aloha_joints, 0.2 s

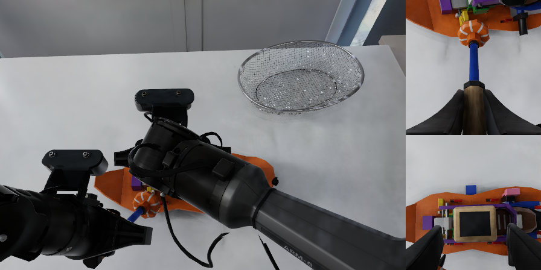R joints 53 115 -96 -25 57 61, 363 29 165, 50 1 -87, 2 -100 -1, 63. L joints -37 77 -55 -7 54 -25, 233 114 182, 23 -24 -94, -18 -96 20, 20. Camera 83 -6 643, 56 -2 -83, -3 -100 0
[-0.644, 1.345, -0.961, -0.119, 0.936, -0.441, 0.20, 0.921, 2.004, -1.680, -0.436, 0.999, 1.057, 0.63]

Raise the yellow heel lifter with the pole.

[-0.644, 1.345, -0.961, -0.119, 0.936, -0.441, 0.00, 0.914, 2.025, -1.654, -0.452, 0.963, 1.068, 0.64]
